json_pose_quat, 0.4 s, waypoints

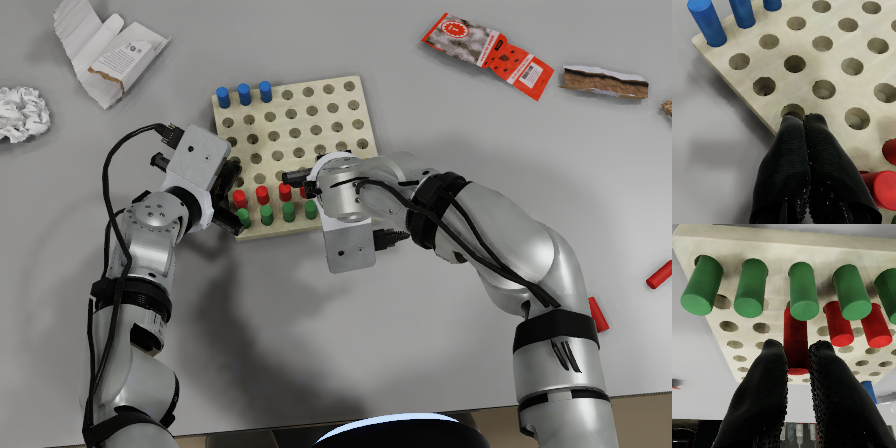R 380 -6 59, 40 5 -91, -9 100 1, 12. L 424 108 24, 64 -48 -60, -61 -80 -1, 0. Camera 7 31 963, 34 -4 -94, -11 -99 0
{"right": {"position": [0.380, -0.006, 0.059], "rotation": [0.207, -0.044, 0.977, 0.014], "gripper": 0.012}, "left": {"position": [0.424, 0.108, 0.024], "rotation": [0.139, 0.846, -0.288, 0.427], "gripper": 0.000}}

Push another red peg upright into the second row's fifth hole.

{"right": {"position": [0.380, -0.006, 0.055], "rotation": [0.207, -0.044, 0.977, 0.013], "gripper": 0.000}, "left": {"position": [0.419, 0.109, 0.016], "rotation": [0.139, 0.853, -0.285, 0.414]}}
